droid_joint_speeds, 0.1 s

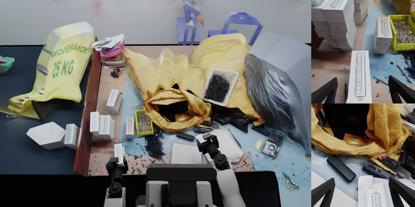R joints 25 -19 2 122 0 -34 14, 459 -219 190, 82 25 -52, 37 -92 14, 75. L joints -46 6 6 -129 12 21 -7, 339 298 172, 88 11 -46, 13 -99 0, 72. Camera 55 57 1388, 47 1 -88, 0 -100 -1

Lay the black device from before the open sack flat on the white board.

[-0.26, -0.42, 0.25, -0.18, 0.11, -0.15, 0.37, 0.24, -0.01, 0.06, 0.00, 0.03, 0.01, -0.16, 0.07, 0.19]
